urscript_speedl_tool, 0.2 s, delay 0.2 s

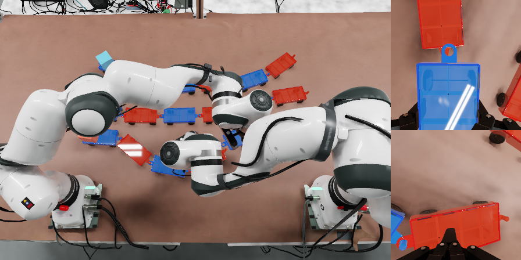R 20 981 217, 30 94 16, 85 -34 41, 0. L 176 953 313, -2 100 1, -43 -2 90, 72. Camera 1041, -1 94 34, 100 1 0

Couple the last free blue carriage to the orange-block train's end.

speedl(in_tool([0.000, 0.000, 0.000, 0.00, 0.00, 0.00]), a=5) # right
rq_move(255) # right
speedl(in_tool([-0.002, -0.006, 0.027, -0.01, -0.01, 0.00]), a=5) # left
rq_move(163) # left
